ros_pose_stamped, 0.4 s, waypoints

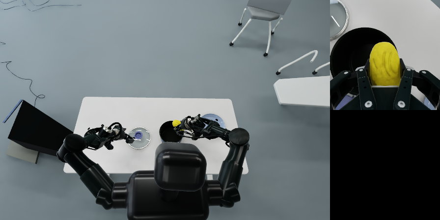R 464 -86 145, 36 34 -87, 71 -71 1, 53. L 413 237 124, 36 -37 -86, 72 69 0, 87. Camera -104 10 1360, 49 -1 -87, -1 -100 0
right_pose: {position: {x: 0.4643, y: -0.0859, z: 0.1452}, orientation: {x: -0.892, y: -0.371, z: -0.240, w: 0.092}}
right_gripper: {position: 0.0534}
left_pose: {position: {x: 0.4132, y: 0.2373, z: 0.1243}, orientation: {x: 0.379, y: 0.886, z: -0.104, w: 0.247}}
left_gripper: {position: 0.0870}

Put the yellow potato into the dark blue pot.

right_pose: {position: {x: 0.4549, y: -0.0353, z: 0.1241}, orientation: {x: -0.867, y: -0.432, z: -0.223, w: 0.111}}
right_gripper: {position: 0.0129}
left_pose: {position: {x: 0.4134, y: 0.2373, z: 0.1238}, orientation: {x: 0.378, y: 0.886, z: -0.105, w: 0.247}}
left_gripper: {position: 0.0881}
